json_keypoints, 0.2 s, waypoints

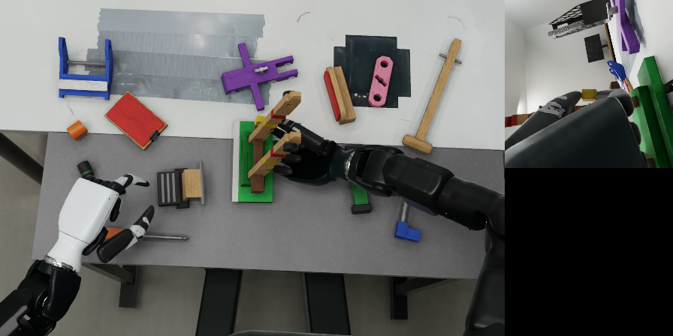R 503 5 82, 61 79 9, -15 23 -96, 17, tips -12 76 195, -5 112 194, -15 81 136, -37 91 130, -58 103 126. L 356 205 120, 33 -89 -32, 88 17 43, 31, tips 17 56 192, 26 140 188, 33 95 136, 54 101 128, 77 112 122. Camera 129 26 1140, 26 1 -96, 3 -100 0
{"right": {"points": [429.1, -89.4, 71.1, 505.4, 0.7, 99.3, 499.7, 9.1, 64.2], "thumb": [-12.1, 76.4, 195.5], "index": [-5.4, 112.4, 193.9], "middle": [-15.0, 80.9, 136.0], "ring": [-36.7, 90.7, 129.6], "little": [-57.8, 103.0, 125.8]}, "left": {"points": [316.5, 311.3, 158.2, 378.7, 209.0, 131.4, 333.2, 200.1, 109.0], "thumb": [17.0, 55.8, 191.8], "index": [26.4, 140.2, 187.6], "middle": [32.6, 94.6, 135.6], "ring": [54.4, 101.1, 127.6], "little": [76.6, 111.8, 121.9]}}

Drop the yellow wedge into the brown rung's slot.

{"right": {"points": [428.3, -87.2, 63.8, 502.7, 5.3, 84.3, 499.5, 9.9, 65.0], "thumb": [-12.1, 76.3, 195.5]}, "left": {"points": [316.9, 311.3, 158.5, 381.6, 209.4, 133.4, 331.4, 199.5, 108.5], "thumb": [17.3, 57.6, 192.5], "index": [26.5, 139.1, 187.4]}}
